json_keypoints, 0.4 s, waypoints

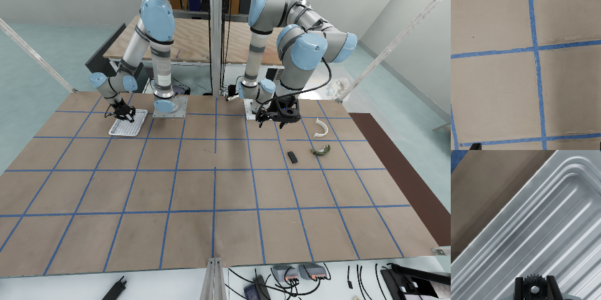R 188 -603 52, 0 0 -100, 64 -76 0, 21. L 487 246 355, -2 4 -100, -9 -100 -4, 88. Camera 866 9 805, -50 7 -86, 3 100 6
{"right": {"points": [188.1, -603.4, 172.1, 174.5, -587.5, 52.2, 200.8, -618.7, 52.0]}, "left": {"points": [489.2, 241.3, 474.5, 482.0, 192.5, 352.5, 491.6, 300.0, 356.8]}}

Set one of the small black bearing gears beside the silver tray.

{"right": {"points": [266.7, -510.3, 168.2, 259.8, -502.4, 48.3, 272.7, -517.7, 48.2]}, "left": {"points": [489.2, 241.3, 474.6, 482.0, 192.3, 352.5, 491.6, 300.3, 356.8]}}
